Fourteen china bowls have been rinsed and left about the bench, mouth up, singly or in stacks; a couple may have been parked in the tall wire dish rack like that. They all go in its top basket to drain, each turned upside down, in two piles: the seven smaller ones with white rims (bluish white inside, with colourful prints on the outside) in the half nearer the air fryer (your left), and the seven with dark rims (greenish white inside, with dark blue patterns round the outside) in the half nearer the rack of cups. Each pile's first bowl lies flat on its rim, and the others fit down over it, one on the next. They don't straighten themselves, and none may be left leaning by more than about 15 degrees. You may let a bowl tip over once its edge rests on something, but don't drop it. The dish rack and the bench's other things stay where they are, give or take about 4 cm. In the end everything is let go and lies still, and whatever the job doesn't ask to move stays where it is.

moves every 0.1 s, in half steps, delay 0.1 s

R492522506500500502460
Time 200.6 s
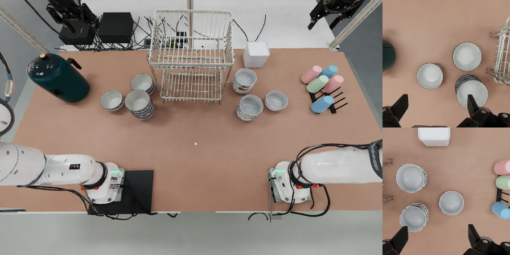C569 R633614402498600498600502503089e636567288 L384615404499600504600501500089e374566284

R484546512500500504460
R474572518500500506460
R466588522500500508467
R464588520500502508482
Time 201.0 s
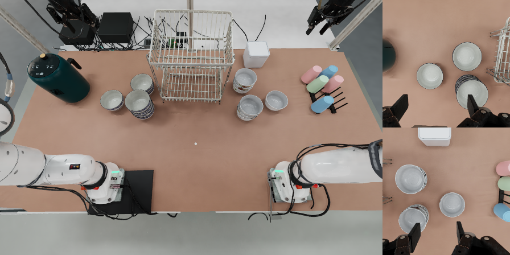C569 R631620404497600498600503503053e636567288 L384615404499600504600501500089e374566284

R462588520500502510491
R460584518502502510500
R460584518502504510500
R468562514502504508500
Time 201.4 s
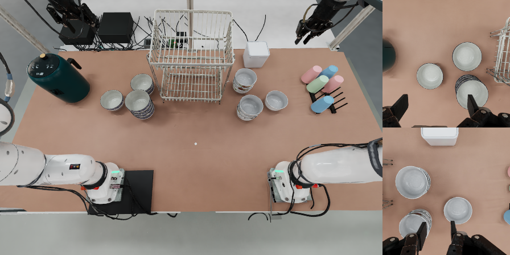C569 R626636408494600498600506504040e635568290 L384615404499600504600501500089e374566284

R466564514502504508500
R464568516502504510500
R460578520502504510500
R468564516500504508500
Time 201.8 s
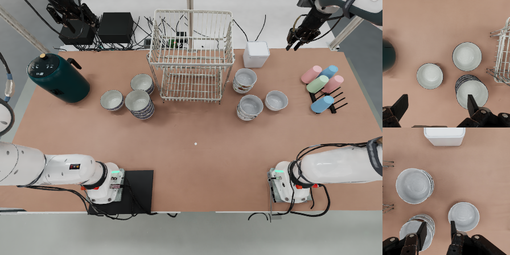C569 R623646410491600499599509504040e635568292 L384615404499600504600501500089e374566284

R468568516500504508500
R466570520500504508500
R462578522502504510500
R466562518502504508500
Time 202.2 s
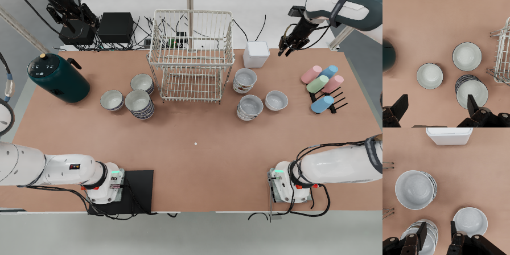C569 R620656412489599499599511503040e635569295 L384615404499600504600501500089e374566284

R466566518500502508500
R466568520500502510500
R462576522502502510500
R468562520502502508500
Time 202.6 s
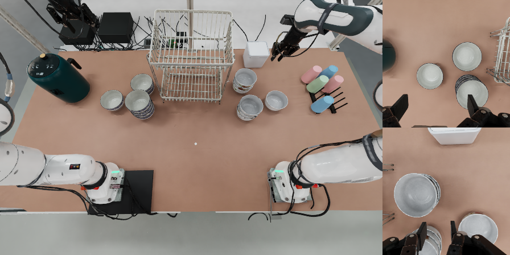C569 R615668415485599499599515502040e634572300 L384615404499600504600501500089e374566284

R468568518502500508500
R468570518502500508500
R466574520502500510500
R474556514502500508500
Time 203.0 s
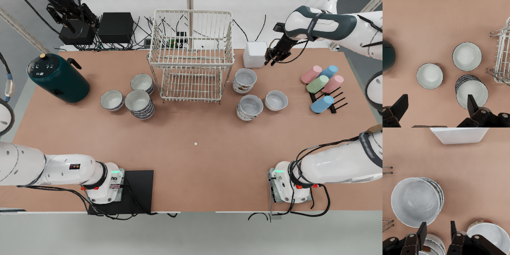C569 R612678417483599499599517501040e634574304 L384615404499600504600501500089e374566284

R478552512500498508500
R480546510502498506500
R482540510502498506500
R482538508502498506500
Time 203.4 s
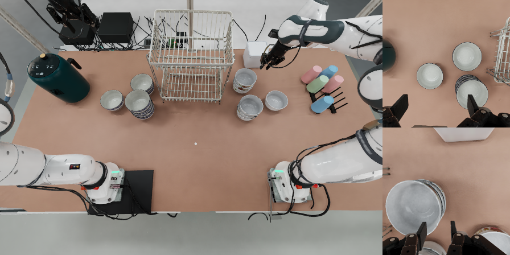C569 R610687419482598499598518501040e633576308 L384615404499600504600501500089e374566284

R482532508
R486526506
R488520506
R488518504
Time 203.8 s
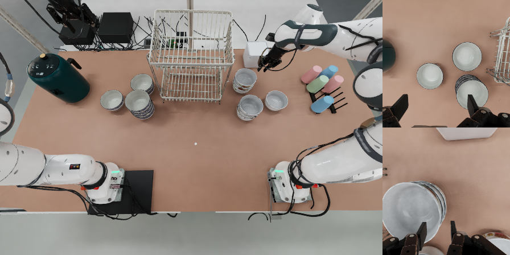C569 R608693419481598498598519501040e633578311 L384615404499600504600501500089e374566284

R488516502
R488516502
R488514502
R490508502
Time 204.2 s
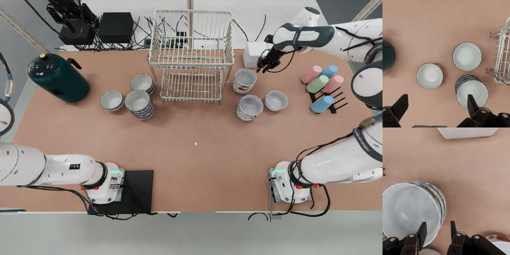C569 R608695419481598498598519501040e633579312 L384615404499600504600501500089e374566284

R490504502
R490500502
R490498502
R490498502
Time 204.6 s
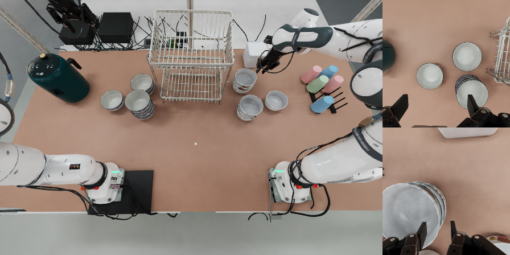C569 R608696420480598499598520501040e633579312 L384615404499600504600501500089e374566284

R494498502
hold
hold
hold
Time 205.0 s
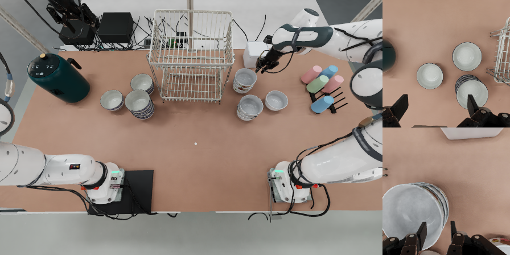C569 R607696420479598499598521502040e633579312 L384615404499600504600501500089e374566284

hold
R500512498
R496522498
R494536498
R492542500
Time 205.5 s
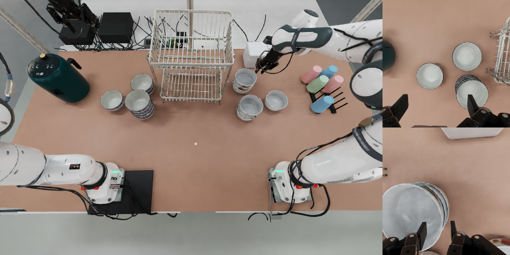C569 R606697419479598499598521502040e633579313 L384615404499600504600501500089e374566284

R494540502
R494534502
R496528504
R496522504
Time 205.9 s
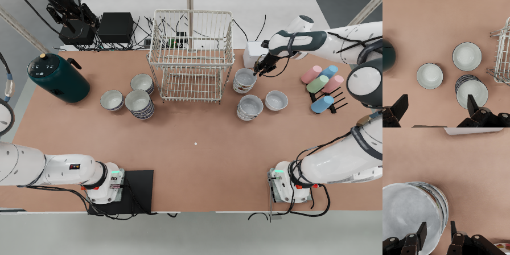C569 R606703419479598499598521502040e632580315 L384615404499600504600501500089e374566284

R496520504
R496520502
R496520502
R496516502
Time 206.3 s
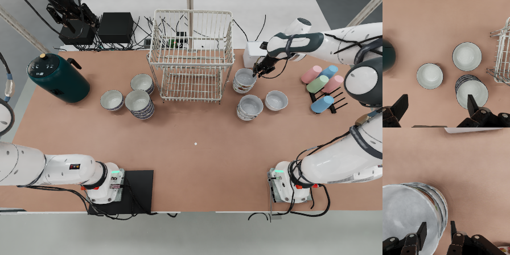C569 R605705419479598499598521502040e632581316 L384615404499600504600501500089e374566284

R496510502
R496506502
R496502502
hold
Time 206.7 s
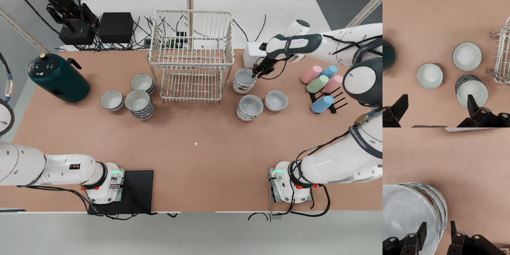C569 R605707419479598499598521502040e632582316 L384615404499600504600501500089e374566284

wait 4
R500500502500500500460
R500500502500500500460
R500500504500500500461
R500500502500500500476
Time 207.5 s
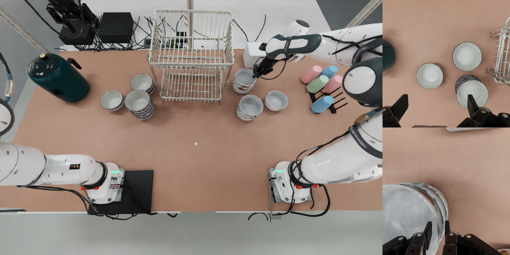C569 R605707419479598499598521502016e632582317 L384615404499600504600501500089e374566284

R500500502500500500491
R502500502500500500493
R502500502500500500492
R502500502500500500492
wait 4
R502488502 L518490486502502498500
R502476502 L536480472504502496500
R500458502 L556468456508504492500
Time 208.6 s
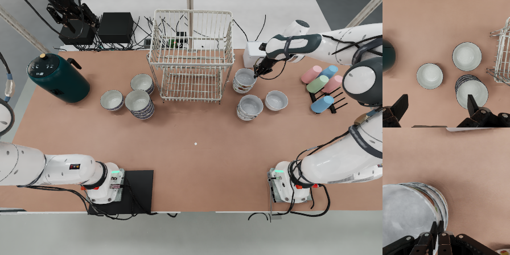C569 R605707419479598499598521502007e632582316 L385614404499600504600501499089e375565283

R500440500 L572458440510504490500
R500430494 L572456434510504490500
R500416482500500504492 L572456428512502490500
R498404468502500508492 L572458428512500488500
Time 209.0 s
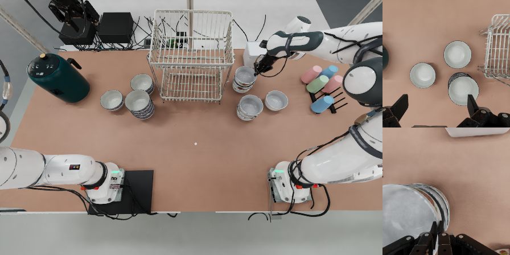C569 R604703421479598500598521503007e632581316 L393609399503600507600498495089e375564278

R496398456502500510492 L574462430512500488500
R496416454500500510492 L554474444510500490500
R494416438502500512492 L556474446510500490500
R488418424502498516492 L560472444510500490500
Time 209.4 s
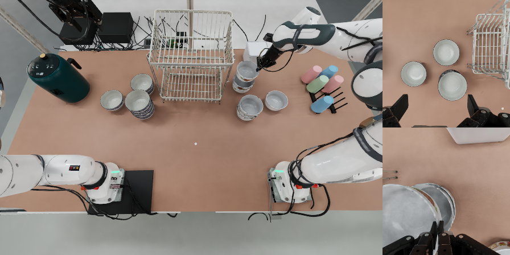C569 R603692421474597502597526503007e633578311 L403603391507599511600494492089e376563269

R486412414504498520492 L570466440510500488500
R490426420502498516492 L556474448508498490500
R492422416502498518492 L558472446510498490500
R488420412504498520492 L558470446510500490500
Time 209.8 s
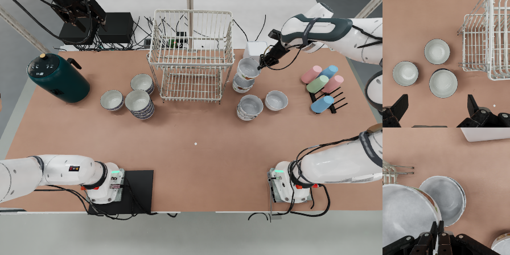C569 R601682415465594503594535505007e634573303 L411598384511598515599491490089e377563263

R484416406504496524492 L566466440510500488500
R488428414504498518492 L556472448508500490500
R488424412504498518492 L558470446510500490500
R486422410506498520492 L560470444510500488500
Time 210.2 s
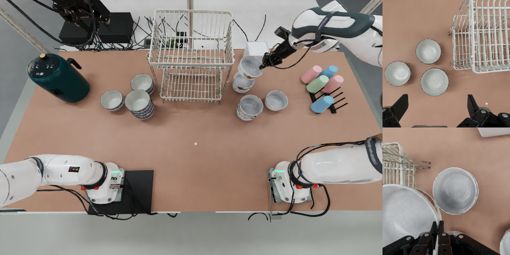C569 R598673408455589505589544507007e634569293 L420594378514597518598488488089e377564257

R482416404506498524492 L568466440510500486500
R490428414504498520492 L556472448508498488500
R492426412504498520492 L556470446510500490500
R490424412506498522492 L558470446510500488500
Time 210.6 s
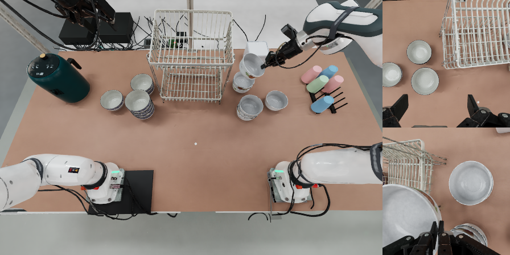C569 R595663400446584506584553510007e634566283 L428589371519596521598484485089e377564251

R486418408506498526492 L566466442510500488500
R490430418504500522492 L554474448508500488500
R490428414504500522492 L556472446508500488500
R488426412506500522492 L558470446510500488500
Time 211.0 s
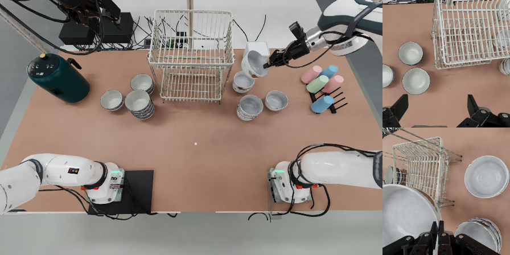C569 R592653392437577507577562513007e634564273 L437584365523594524597481482089e376565247

R484420408506498526492 L564466442510500486500
R488432418506500522492 L554472448508500488500
R482430418506500524492 L556470446508500488500
R474430418506500524492 L560468444508500488500
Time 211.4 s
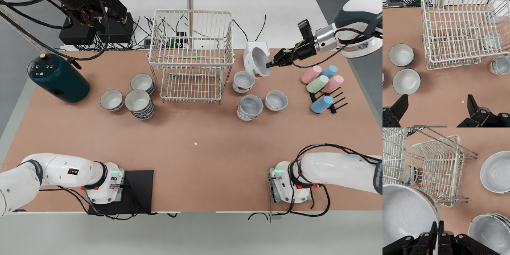C569 R590643384428569509569570516007e634564262 L446579357527592528595478479089e376566243

R466426414506498528492 L568464440510500486500
R472442426504498522492 L554470450508500488500
R462446430504498522492 L554466448508500488500
R448450434504498524492 L556464446508500488500
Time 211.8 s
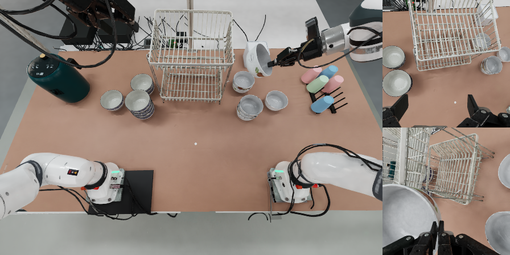C569 R586635378422562509562576519007e634564255 L454575351531590531594476476089e376567240

R432448434504498526492 L566458442508500486500
R446460440504498522492 L554464452506500488500
R440464444504498520492 L552464452506500488500
R430466450504500522492 L552464454506500488500
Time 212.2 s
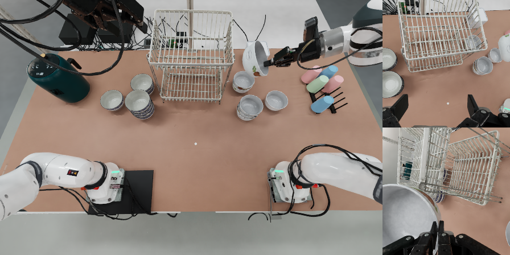C569 R578629373416553509554581522007e635565250 L462571345535587534593473474089e376568237

R416464452504500524492 L560462452508502486500
R430474458502500518492 L550468458506502488500
R428476458504500516492 L542478466506500490500
R426474462504502518492 L534486472504500490500
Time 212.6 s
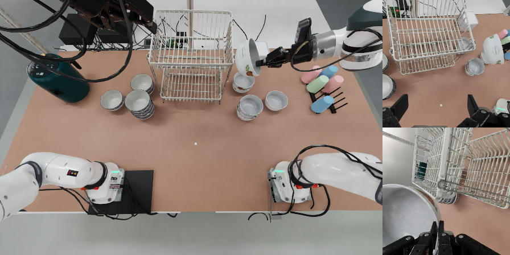C569 R566625370411545509545586524007e635566248 L470567339539585536591471471089e376568236

R418470462504502522492 L534490476504500490500
R434476462504502518492 L528492478502498492500
R432476460504500516492 L520500484502498492500
R430472462504500518492 L514506490500498494500
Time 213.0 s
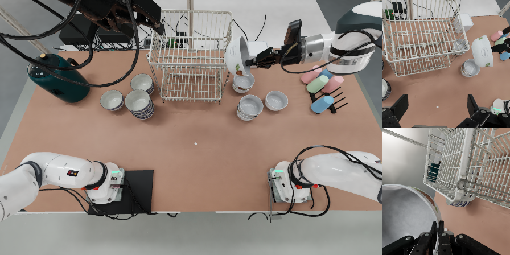C569 R554622368407536509537589527007e635566248 L475566337541583537590470469089e376569235

R420468462504500520492 L508510496500498494500
R436476466502500516492 L506512496500496494500
R434478466502500516492 L506508496500498494500
R430478470502500518492 L504506492500498494500
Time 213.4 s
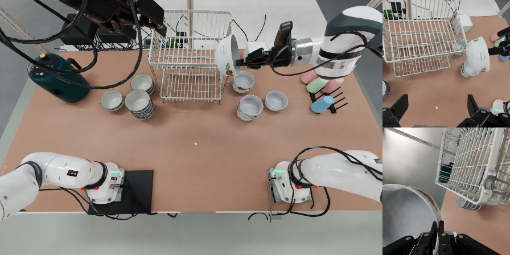C569 R541617364404527508528591530007e635566248 L476567338541583537590470469089e377569235

R420476472504500522492 L504502490500498494500
R434484476502500518492 L502500490500498494500
R430486478502500518492 L502500490500498494500
R426484482502500518492 L500500490
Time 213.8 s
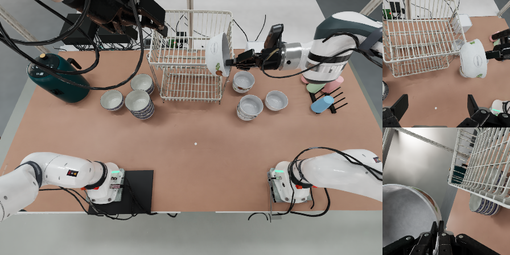C569 R531614361402518508520592533007e635566249 L476567338542583537590469469089e376569235

R416478482502498520492 L496502492
R428480486500498516492 L496500494
R424476488500498516492 L496500498
R420474490502498518492
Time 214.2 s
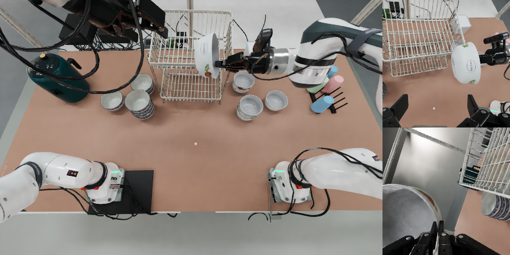C569 R520612358401509508511593534007e634565252 L476567336543582538590467470089e376569233

R412470488504498520492
R426476490502498516492
R422478490502498516492
R420474492502500518492
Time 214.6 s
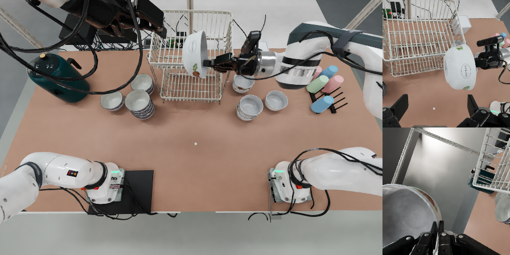C569 R509608356400500506503593537007e632564257 L476567336543582538590467470089e376570232

R410470490502500520492
R424476490502498516492
R424478488502498514492
R428478492502498514492
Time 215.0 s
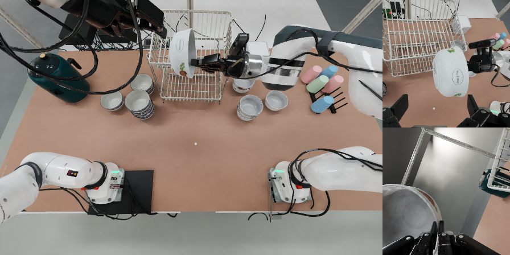C569 R497605354401491505494592539007e629564263 L476567336543582538590467470089e376570232

R432476492500498514492
R436478492500498514492
R452482494500500510492
R460486494500500508492
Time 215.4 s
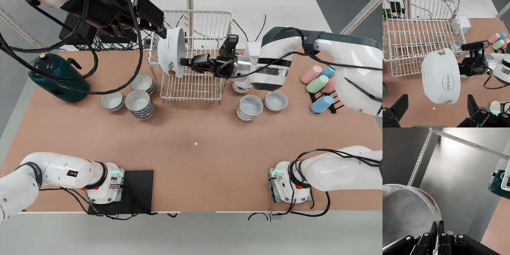C569 R487602353401484504487591540007e626565269 L476567336543582538590467470089e376570232

R466486494500500508492
R470486492500500506492
R472486490500498506492
R474486490
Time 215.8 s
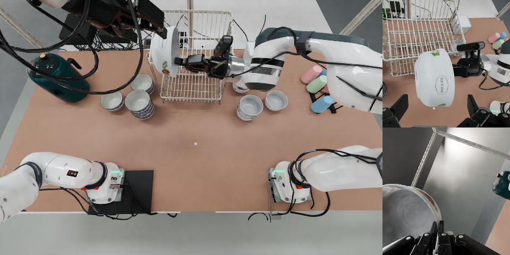C569 R483602353402481504484590541007e624565272 L476568337543582538590467470089e376570233

R476486492500498506492
R476486492500500506492 L500496500
R478488492
R484490490
